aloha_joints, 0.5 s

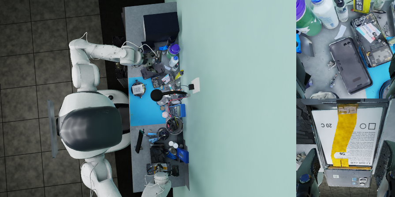R joints 57 -46 -92 -111 52 14 29, 327 -369 108, 4 5 -100, -5 -100 -5, 72. L joints 106 -48 -108 -135 45 8 -61, 398 328 230, 75 -10 -65, -18 -98 -5, 104. Camera 276 14 1510, 3 8 -100, 99 -12 2
[1.842, -0.831, -1.879, -2.363, 0.793, 0.145, -1.061, 0.86, 0.992, -0.810, -1.611, -1.938, 0.902, 0.242, 0.499, 0.60]

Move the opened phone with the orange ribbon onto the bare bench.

[1.982, -0.897, -1.747, -2.377, 0.963, 0.224, -0.977, 0.80, 0.797, -0.732, -1.589, -1.685, 0.802, 0.105, 0.521, 0.48]
